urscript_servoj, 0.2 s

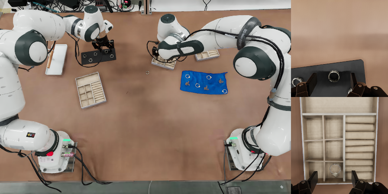R joints 31 41 9 -96 -10 136 66, 524 -94 42, 0 -1 -100, -36 -93 1, 69. L joints -9 42 -13 -99 14 139 -30, 623 293 17, 0 0 -100, 1 -100 0, 67. Camera -113 14 1035, 35 1 -93, -1 -100 -1
servoj([0.5378, 0.7087, 0.1626, -1.6708, -0.1731, 2.3761, 1.1516]) # right
rq_move(59) # right
servoj([-0.1654, 0.7302, -0.2208, -1.7218, 0.2500, 2.4343, -0.5248]) # left
rq_move(62) # left

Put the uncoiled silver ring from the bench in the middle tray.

servoj([0.5576, 0.6805, 0.1713, -1.6652, -0.1714, 2.3415, 1.1824]) # right
rq_move(61) # left
